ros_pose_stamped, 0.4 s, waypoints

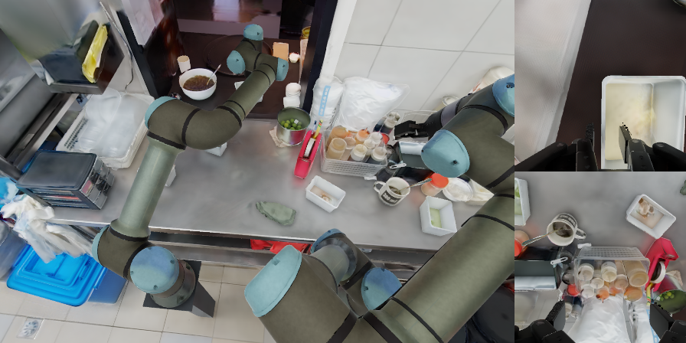R 369 -371 417, 47 0 -88, 2 100 1, 87. L 865 131 119, 10 4 -99, 94 31 11, 30. Camera -141 31 957, 55 3 -84, 9 -100 2
right_pose: {position: {x: 0.3695, y: -0.3707, z: 0.4169}, orientation: {x: 0.010, y: 0.970, z: 0.001, w: 0.241}}
right_gripper: {position: 0.0875}
left_pose: {position: {x: 0.8646, y: 0.1314, z: 0.1191}, orientation: {x: 0.586, y: 0.809, z: 0.045, w: 0.031}}
left_gripper: {position: 0.0297}

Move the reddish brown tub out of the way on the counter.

left_pose: {position: {x: 0.8657, y: 0.1313, z: 0.1198}, orientation: {x: 0.586, y: 0.809, z: 0.045, w: 0.031}}
left_gripper: {position: 0.0001}
